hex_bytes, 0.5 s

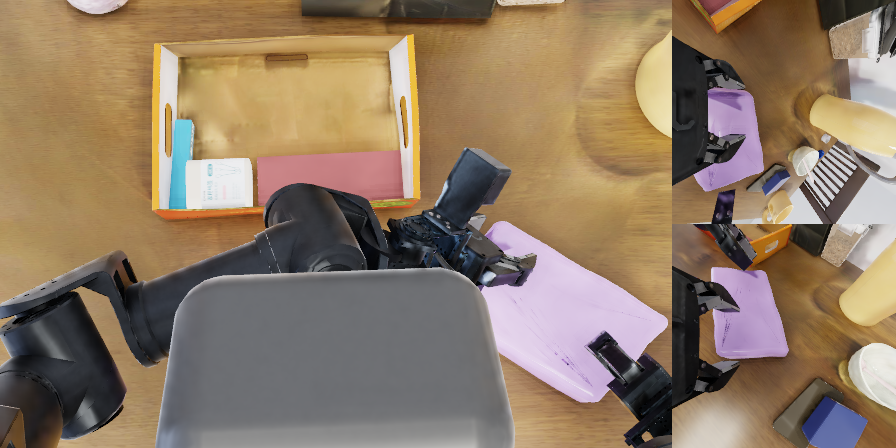R 322 983 48, -8 91 41, 65 36 -67, 77. L 198 986 191, 65 72 25, 65 -36 -67, 73. Camera 1082, 0 98 21, 100 0 0

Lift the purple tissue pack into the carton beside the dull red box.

7CE8478D780C7EF7F149677D7C38A5800800800506
